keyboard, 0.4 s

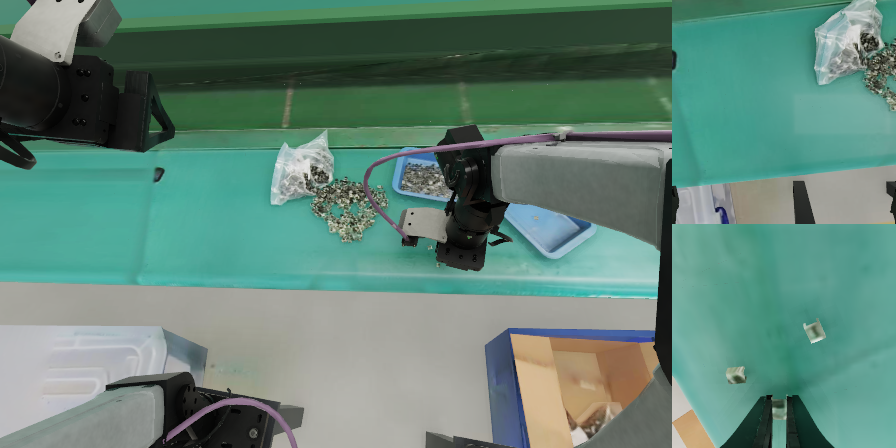R 156 546 224, 0 100 -1, 31 1 95, 6. L -243 242 256, 5 88 48, 99 2 -15, 90. Camera 559, -7 88 47, 100 8 0

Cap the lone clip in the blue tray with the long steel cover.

R> d26 r25 w13 x3
